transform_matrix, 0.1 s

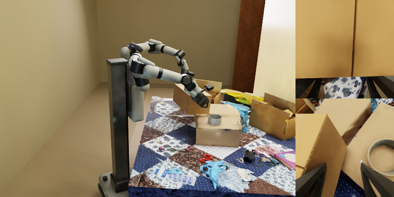R 330 -443 231, 64 27 -71, 10 -96 -27, 58. L 369 -125 238, -27 -39 -88, -96 9 26, 70. Base. Camera -661 -1837 878, 37 86 -34, 92 -40 0
right matrix: 0.757 0.104 0.645 0.330 -0.103 -0.956 0.275 -0.443 0.645 -0.274 -0.713 0.231; gripper: 0.058
left matrix: 0.026 -0.962 -0.272 0.369 -0.917 0.085 -0.389 -0.125 0.397 0.259 -0.880 0.238; gripper: 0.070
base: 0.000 0.000 0.000

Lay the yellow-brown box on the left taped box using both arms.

right matrix: 0.761 0.226 0.608 0.375 -0.003 -0.936 0.352 -0.445 0.648 -0.270 -0.712 0.234; gripper: 0.060
left matrix: 0.144 -0.967 -0.212 0.376 -0.904 -0.042 -0.425 -0.126 0.402 0.253 -0.880 0.240
